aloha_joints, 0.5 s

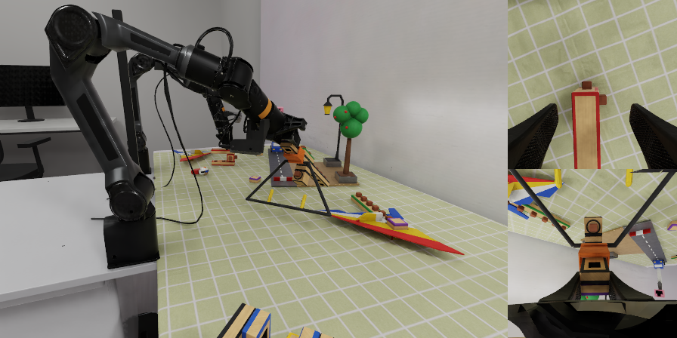R joints -10 72 -47 56 37 98, 354 -246 192, 72 35 -60, -51 85 -11, 31. L joints -1 92 -60 -10 45 26, 348 254 90, 28 -8 -96, -41 -91 -4, 72. Camera 32 -842 319, 35 89 -28, 93 -36 1
[-0.022, 1.613, -1.043, -0.172, 0.787, 0.455, 0.72, -0.175, 1.265, -0.814, 0.975, 0.654, 1.719, 0.31]

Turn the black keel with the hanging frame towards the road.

[0.006, 1.635, -1.034, -0.198, 0.810, 0.469, 0.74, -0.211, 1.314, -0.723, 1.180, 0.586, 1.609, 0.00]
